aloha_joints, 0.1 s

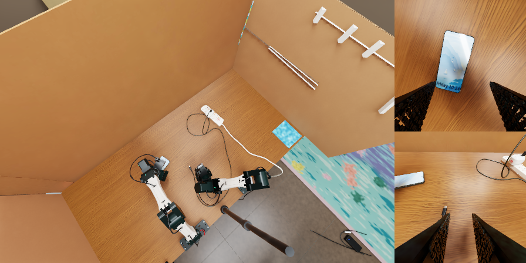R joints 59 99 46 -8 50 50, 296 -32 78, 82 -15 -55, -14 -99 5, 42. L joints -4 126 103 -60 12 57, 454 186 79, 13 -20 -97, -88 -48 -2, 96. Camera 200 76 1299, 23 -21 -95, -65 -76 1
[-0.063, 2.198, 1.806, -1.040, 0.203, 0.987, 1.00, 1.023, 1.728, 0.810, -0.140, 0.874, 0.866, 0.44]

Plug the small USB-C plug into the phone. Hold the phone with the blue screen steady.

[-0.096, 2.316, 2.004, -1.132, 0.118, 1.069, 1.00, 1.031, 1.816, 0.924, -0.206, 0.862, 0.965, 0.43]
